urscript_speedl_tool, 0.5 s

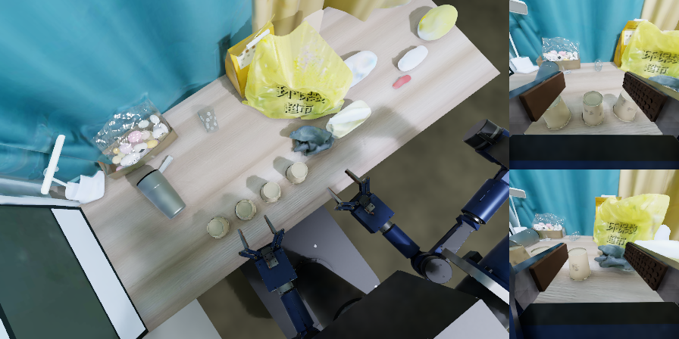R 248 843 122, -67 10 73, 74 0 68, 74. L -7 804 -9, -45 24 86, 89 0 46, 74. Camera 976, 0 98 18, 100 0 0

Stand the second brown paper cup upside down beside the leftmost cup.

halt
